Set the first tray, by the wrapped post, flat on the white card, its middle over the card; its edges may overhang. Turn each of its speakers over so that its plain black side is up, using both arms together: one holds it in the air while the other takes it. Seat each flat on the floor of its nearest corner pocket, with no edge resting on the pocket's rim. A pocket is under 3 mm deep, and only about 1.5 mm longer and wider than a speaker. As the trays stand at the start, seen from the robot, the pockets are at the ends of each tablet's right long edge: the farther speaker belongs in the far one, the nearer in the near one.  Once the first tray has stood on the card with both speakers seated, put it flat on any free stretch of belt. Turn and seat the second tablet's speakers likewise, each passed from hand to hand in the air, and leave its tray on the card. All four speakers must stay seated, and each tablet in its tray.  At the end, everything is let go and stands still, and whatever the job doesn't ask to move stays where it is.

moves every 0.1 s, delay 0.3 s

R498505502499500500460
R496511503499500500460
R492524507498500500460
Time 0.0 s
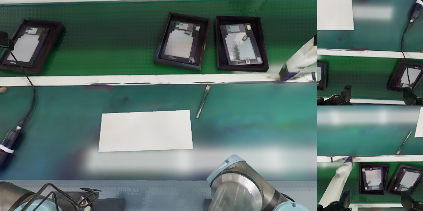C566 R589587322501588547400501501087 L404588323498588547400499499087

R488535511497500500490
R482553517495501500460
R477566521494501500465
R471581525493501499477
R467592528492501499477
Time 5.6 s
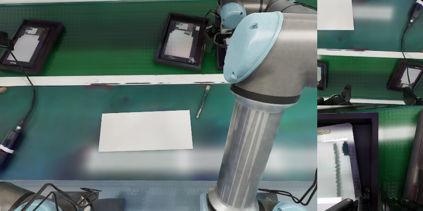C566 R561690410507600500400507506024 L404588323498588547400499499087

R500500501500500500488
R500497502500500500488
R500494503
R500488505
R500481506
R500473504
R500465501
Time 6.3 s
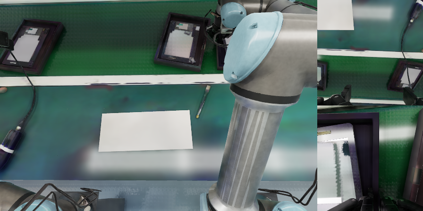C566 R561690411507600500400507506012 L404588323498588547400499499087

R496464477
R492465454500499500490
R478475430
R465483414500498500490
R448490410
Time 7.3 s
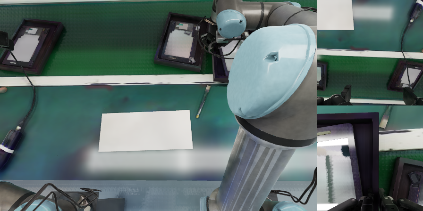C566 R550678386507600499400507505012 L404588323498588547400499499087

R406499427
R404499428
R403499429
R403498429
R403498429500499500490
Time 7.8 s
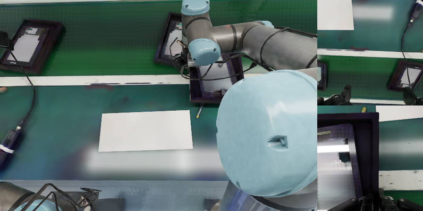C566 R523678362507600499400507503012 L404588323498588547400499499087

R403498429
R403499429500498500490
R403499429
R408498433
R413499437
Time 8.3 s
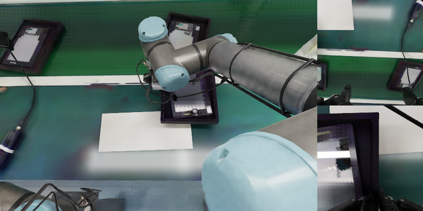C566 R494678341507600499400507502012 L404588323498588547400499499087

R423502444
R432504450
R446512461
R457520469
R471524479
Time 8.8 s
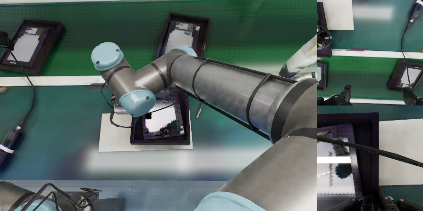C566 R467678321507600500400507501012 L404588323498588547400499499087

R481526487
R489524493
R494520497
R498516498
R499511499
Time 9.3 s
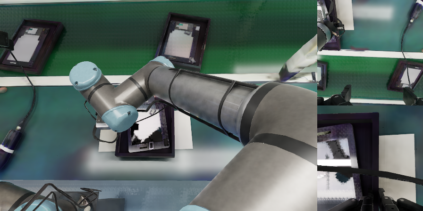C566 R455684312507600500400507501012 L404588323498588547400499499087

R500507499
R500504500
R501502500
hold
hold
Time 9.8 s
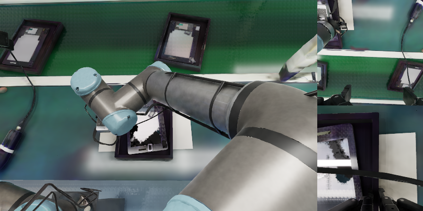C566 R454688311507600500400507501012 L404588323498588547400499499087

hold
R500500500500499500514 L501501500500500500460
R500500500500499500512 L502502500500500500460
R500500500500499500512 L505505500499501500460
R500500500500499500512 L507508499
R500492500 L515517499497503501460
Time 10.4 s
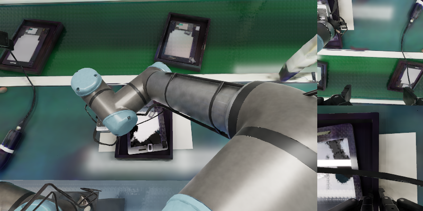C566 R454689311507600500400507500012 L404588323498588547400499499087

R500485500 L523525499496505501468
R506469501500502500500 L535538498494507502479
R512454502500505500500 L545549497492509502479
R536454506501513501500 L556559496491511503491
R558459508501521501500 L563567496490512503500
